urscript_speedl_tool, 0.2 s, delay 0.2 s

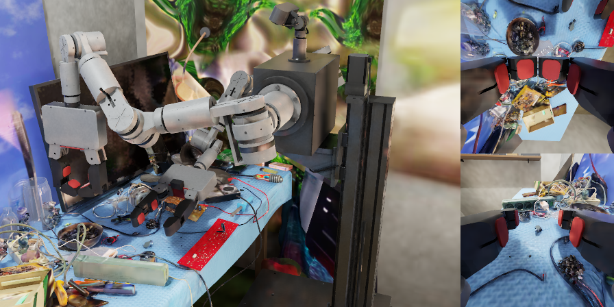R -248 800 1539, -45 27 -85, -89 0 46, 106. L -435 675 1450, 0 100 0, 93 0 -38, 0. Camera 866, 0 34 94, 100 0 0

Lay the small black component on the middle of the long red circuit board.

speedl(in_tool([-0.003, -0.006, 0.012, 0.00, 0.00, 0.00]), a=5) # right
rq_move(1) # right
speedl(in_tool([0.000, 0.000, 0.000, 0.00, 0.00, 0.00]), a=5) # left
rq_move(255) # left
